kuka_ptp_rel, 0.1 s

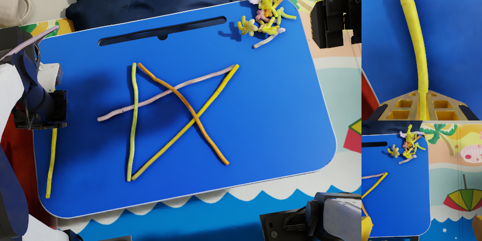R joints -12 76 97 -84 -5 -11, 269 -271 303, 46 -1 -89, 1 -100 1, 94. L joints 3 101 60 -52 0 9, 285 248 20, -4 -1 -100, -9 -100 1, 3. Camera 5 2 847, 28 -1 -96, -15 -99 -4

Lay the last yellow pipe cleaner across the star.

L: PTP_REL {A1 -1.25, A2 -1.37, A3 0.84, A4 -3.29, A5 0.07, A6 -1.07}
L: GRIP(0.0)
